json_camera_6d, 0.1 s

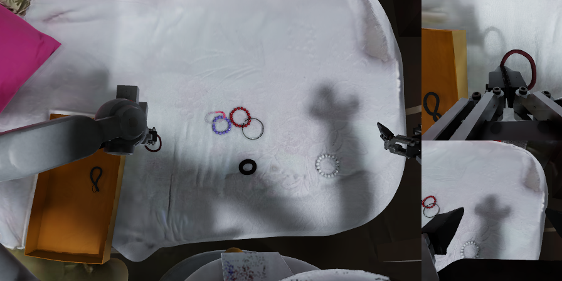R 408 -48 881, -19 -56 81, 97 -23 7, 98. L -172 0 1064, 1 11 99, 100 3 -1, 5. Camera 1099, 0 -31 -95
{"right": {"position": [0.408, -0.048, 0.881], "rotation": [-0.148, -0.799, -0.583, 0.971, -0.230, 0.069], "gripper": 0.098}, "left": {"position": [-0.172, 0.000, 1.064], "rotation": [0.030, -0.994, 0.108, 1.000, 0.029, -0.013], "gripper": 0.005}}

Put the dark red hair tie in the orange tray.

{"right": {"position": [0.408, -0.048, 0.881], "rotation": [-0.148, -0.799, -0.583, 0.971, -0.230, 0.069], "gripper": 0.098}, "left": {"position": [-0.212, -0.012, 1.027], "rotation": [0.023, -0.996, 0.081, 1.000, 0.023, -0.007], "gripper": 0.000}}
